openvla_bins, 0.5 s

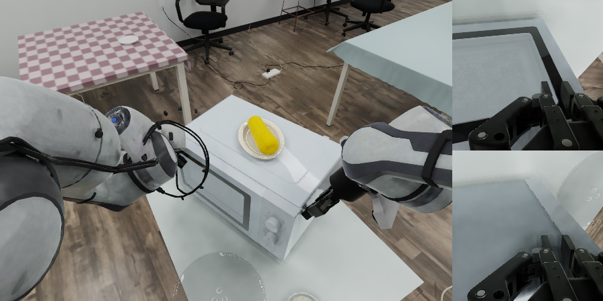R 208 154 689, -44 61 66, -63 32 -71, 19. L -152 22 865, 20 24 95, -76 -57 30, 19. Camera 826, -3 -71 -70

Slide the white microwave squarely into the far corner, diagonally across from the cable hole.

144 144 128 124 129 127 55 118 151 127 118 125 129 53
